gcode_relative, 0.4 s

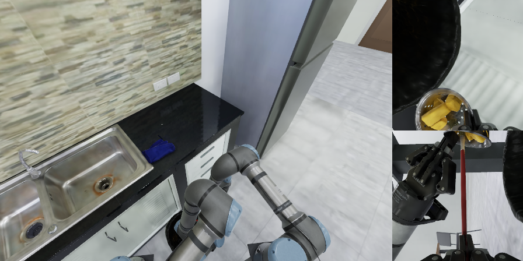R 283 -79 -391, -84 54 1, -1 -1 -100, 5. L 274 102 -373, 48 66 -58, -16 72 68, 6. Camera -53 5 872, 68 -3 -73, -8 -100 -3

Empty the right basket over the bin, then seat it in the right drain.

T1 G91 G1 X-5.7 Y-7.7 Z-18.0 A0.0 B0.0 C0.0 S0.4
T2 G91 G1 X-2.3 Y-3.5 Z0.9 A7.1 B-5.2 C-0.2 S0.1
